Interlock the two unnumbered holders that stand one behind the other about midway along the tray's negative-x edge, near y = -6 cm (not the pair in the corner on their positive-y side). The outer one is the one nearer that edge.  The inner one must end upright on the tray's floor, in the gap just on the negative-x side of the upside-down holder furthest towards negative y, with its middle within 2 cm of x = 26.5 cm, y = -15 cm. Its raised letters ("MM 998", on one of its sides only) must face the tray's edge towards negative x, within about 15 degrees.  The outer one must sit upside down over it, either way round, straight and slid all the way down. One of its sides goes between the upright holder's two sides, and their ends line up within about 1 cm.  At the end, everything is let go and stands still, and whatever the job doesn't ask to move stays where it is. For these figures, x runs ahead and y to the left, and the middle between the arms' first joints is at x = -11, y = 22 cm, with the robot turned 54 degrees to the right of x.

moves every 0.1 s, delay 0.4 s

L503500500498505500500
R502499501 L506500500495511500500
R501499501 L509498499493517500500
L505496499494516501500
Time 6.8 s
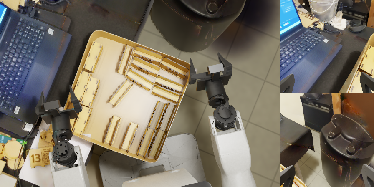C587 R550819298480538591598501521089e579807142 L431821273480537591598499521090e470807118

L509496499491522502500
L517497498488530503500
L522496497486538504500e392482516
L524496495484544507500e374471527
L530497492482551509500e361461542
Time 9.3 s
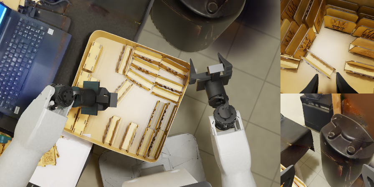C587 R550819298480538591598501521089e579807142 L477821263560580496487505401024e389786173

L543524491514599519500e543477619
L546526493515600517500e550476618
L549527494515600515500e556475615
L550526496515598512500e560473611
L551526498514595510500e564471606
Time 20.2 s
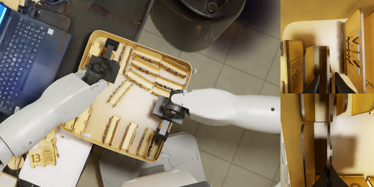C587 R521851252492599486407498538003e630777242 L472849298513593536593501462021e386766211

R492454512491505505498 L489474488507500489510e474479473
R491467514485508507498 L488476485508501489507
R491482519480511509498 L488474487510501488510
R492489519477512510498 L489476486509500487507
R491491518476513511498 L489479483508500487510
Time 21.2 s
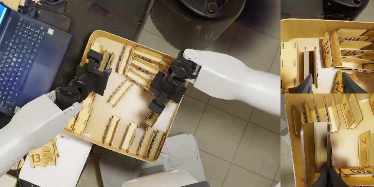C587 R512819261466580450418500557003e630774246 L471821289544573553587479456042e369753191

R488491516475512511498 L501487484509501486500
R488490516475512512498 L504486487510501485500
R488490517475512512498 L505485489510501484500
R488490517475512512498 L505486489510501484500
R488490517475512511498 L505486489510501484500
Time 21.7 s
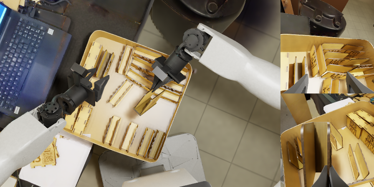C587 R507813271440544433431513571003e627778244 L470809283561548563579466449052e364748176

R488490517475512511498 L504487489510500485500
R488489517475512512498 L505487489510501485500
R488489517475512512498 L506486490510501484500
R490492513479509509498 L504490493508500487500
R492494509484507507498 L506492494506501489500
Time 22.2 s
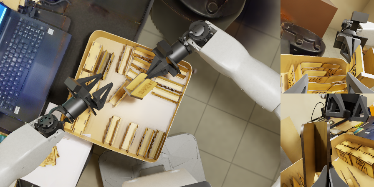C587 R501807280421501439442532575003e620788238 L474800278573515567565455439052e364749170

R496496506491504505498 L504495496503501494500e504510497
R499497504496502503498 L501498500e503507496
R500497502
R501496503 L501504496
R501496504 L500502499
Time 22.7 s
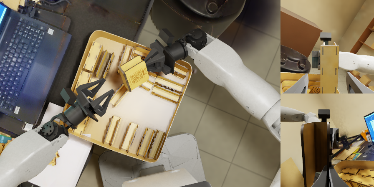C587 R496804287415469458448549570003e614795232 L476793273575488565553451430052e366753168

R501497503
R501498502
hold
hold
hold
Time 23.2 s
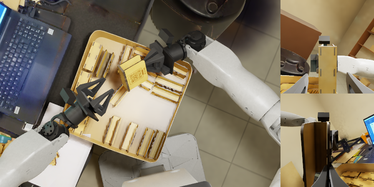C587 R496803287415467460448550570003e613796230 L476793274574487566553451431052e366755167

hold
L504501502
L508502504
L517505508
L524507511
L525506512
L523504510
L515502508
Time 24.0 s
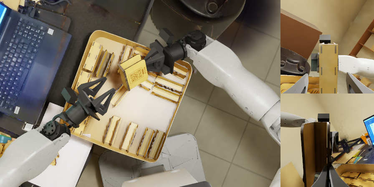C587 R496803287415467460448550570003e613796231 L477794275574487566553451431052e367756169

L509502506
L505500504501499499467
L502500503501499500467
L502500501500500500480
L501499501500500500486
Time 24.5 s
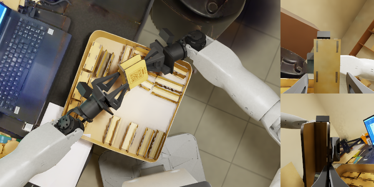C587 R496803287415467460448550570003e613796231 L487797279574487566553450431052e371764175

L501499501500500499486
L501499501500500499486
R499500500500500500518
R499500500500500500518
R500500500500500500514
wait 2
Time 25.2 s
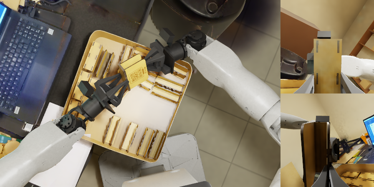C587 R496803287415467460448550569004e613796231 L488798279574487566553451431034e372765176

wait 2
R506502503 L497500498
R511503507 L495499497
R524505516 L490500495499500502490
R534507523 L487500494498500504490
R541508529 L485504496494499509490
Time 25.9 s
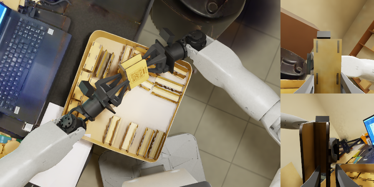C587 R497803287415467460448550569019e613796231 L488798279574487566553450431034e372764175

R542508530 L485508500492498514490
R533506524 L488507503490499517490
R525504518 L489507505489499518490
R514502510 L490507505489499518490
R505500505 L490508505489499518490
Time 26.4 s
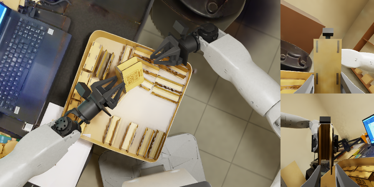C587 R510806295416465459447550568019e615794232 L484800278574498567558450435034e370760173

Re505493506 L491508505489499519490
Re505493506 L491508505489498519490
R501499501 L492507505488499518490e502502511
R502498503 L492507505488499517490e504505515
L495507506489499517490
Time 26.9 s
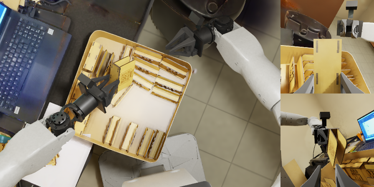C587 R519808302415466461448551569019e618791235 L479807280567536565574460446034e366754175

R500502499 L498513500487500518490
Re505494505 L497509504488500518490
Re505493506 L495505509489499517490
R501497503 L494506510489499517490
R501497503 L494509508489499517490
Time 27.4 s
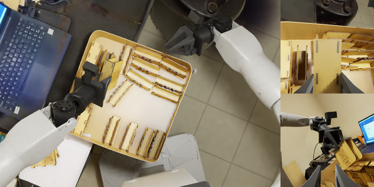C587 R519807302415465460447549569019e618790236 L472814281545571555588478457034e368754182

L498506507492500513490
R499502498 L500504505493500510490e508491531
R499501498 L500502503496500505490e501483524
Re504494504 L499497505499500503490e498480518
Re504494504 L497492509
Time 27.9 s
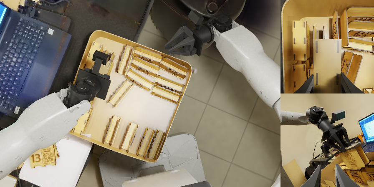C587 R519807302415466460447549569019e619789238 L468819284518591539593498463034e373757196

R501499502 L497492508
R500499501 L498498502
hold
R500501498
R500501499
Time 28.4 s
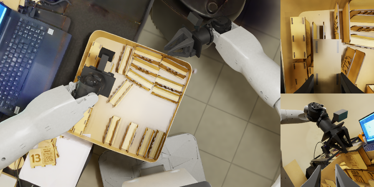C587 R519808301415466460447550569019e620788238 L469820285512594533592502461034e375752205

hold
hold
hold
L501501505
L502503509
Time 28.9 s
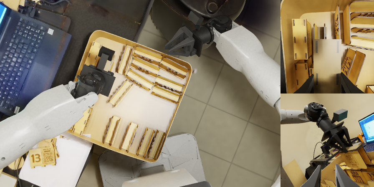C587 R519808302415466460447550569019e620788239 L469819285512594533592502461034e375752205

L505508517e507494520
L510511523e511494527
L511510525
L509507524503499500490
L504517511
L502524503
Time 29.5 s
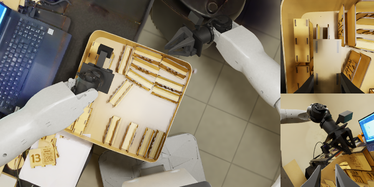C587 R519808302415466460448550569019e620787239 L468824287511594532593502463034e376752208

L500529498
L499529498
L500524500
L500520501
L501514501
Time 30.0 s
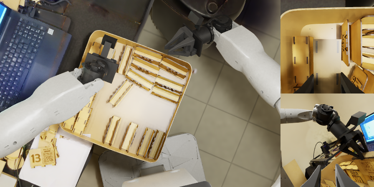C587 R519808302415466460448550569019e620787239 L470831296510593535593504463034e380754214

L502510501
L502506500e503508497
L502504500e503508496
L503503499
L502503497
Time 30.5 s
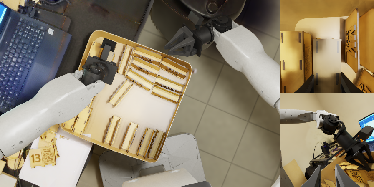C587 R519808302415466460448550569019e620787239 L469841295510593534593504464034e382757213

hold
hold
hold
L501500500500501500514
L501500501500501500511
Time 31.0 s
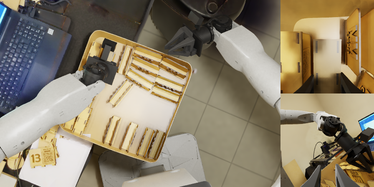C587 R519808302415466460448550569019e620787239 L469842296510593535593503464034e383760212

L500500500500500500508
L500500500
hold
hold
L500495500
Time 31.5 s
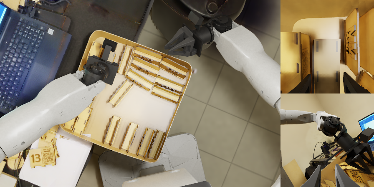C587 R519808302415466460448550569019e620787239 L470842296510593535593503463044e383760213

L500490500
L498477498
L499465496
L496460498
L493463500
L495479497
L497491497e494486502
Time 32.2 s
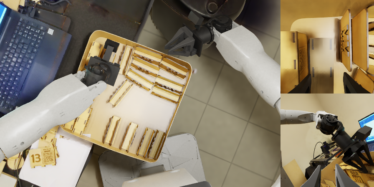C587 R519808302415466460448550569019e620787239 L472838294511594533593502463044e382759213

L498498499e497489504
L498500499
L499495504
L499497502
hold
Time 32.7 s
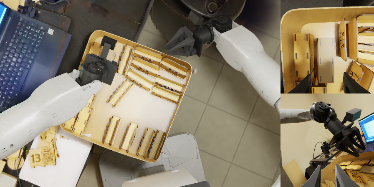C587 R519808302415466460448550569019e620787239 L470826293510594534593503462044e379752213

hold
hold
hold
hold
hold
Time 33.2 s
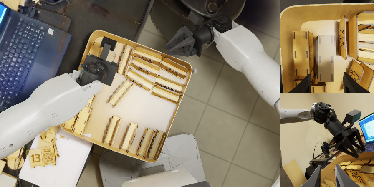C587 R519808302415466460448550569019e620787239 L470826293510594534593503463044e378751213

hold
hold
hold
hold
hold
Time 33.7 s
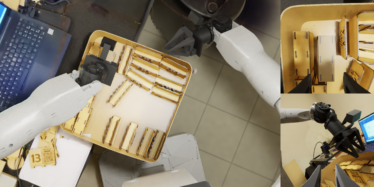C587 R519808302415466460448550569019e620787239 L470826293510594534593503463044e378751213

hold
hold
hold
hold
hold
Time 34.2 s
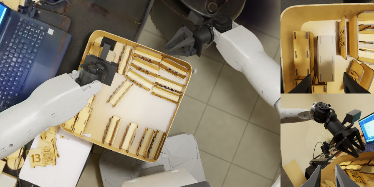C587 R519808302415466460448550569019e620787239 L470826293510594534593503463044e378751213

done
